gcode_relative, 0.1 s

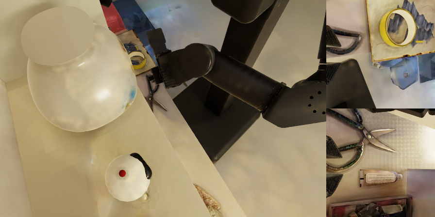R 395 -140 58, 13 62 -77, 98 -19 1, 23. L 273 -63 52, -22 -48 -85, -93 37 2, 24. Camera 573 316 719, -29 -36 -89, -74 67 -3

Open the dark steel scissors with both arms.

T1 G91 G1 X-7.3 Y-4.3 Z6.4 A0.2 B-0.1 C-2.2 S24.0
T2 G91 G1 X2.5 Y4.5 Z7.5 A0.0 B0.0 C0.0 S24.2
